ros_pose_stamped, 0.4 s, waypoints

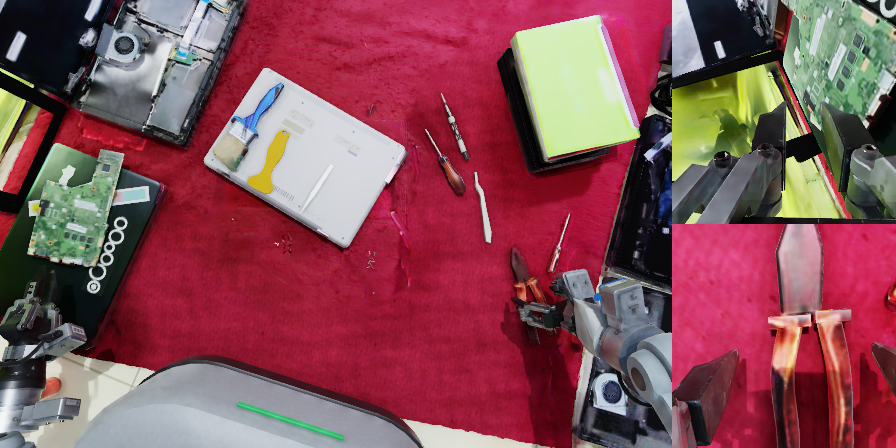R 326 -386 29, 21 14 -97, 52 -85 -1, 80. L 113 479 121, 84 39 -37, -34 -15 -93, 20. Camera 271 2 758, 11 3 -99, 28 -96 0
right_pose: {position: {x: 0.3263, y: -0.3861, z: 0.0285}, orientation: {x: -0.955, y: -0.270, z: -0.120, w: 0.038}}
right_gripper: {position: 0.0803}
left_pose: {position: {x: 0.1127, y: 0.4788, z: 0.1208}, orientation: {x: -0.698, y: 0.447, z: -0.300, w: 0.473}}
left_gripper: {position: 0.0205}

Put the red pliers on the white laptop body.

right_pose: {position: {x: 0.3259, y: -0.3876, z: 0.0126}, orientation: {x: -0.955, y: -0.270, z: -0.119, w: 0.037}}
right_gripper: {position: 0.0797}
left_pose: {position: {x: 0.1127, y: 0.4790, z: 0.1208}, orientation: {x: -0.697, y: 0.447, z: -0.300, w: 0.473}}
left_gripper: {position: 0.0216}
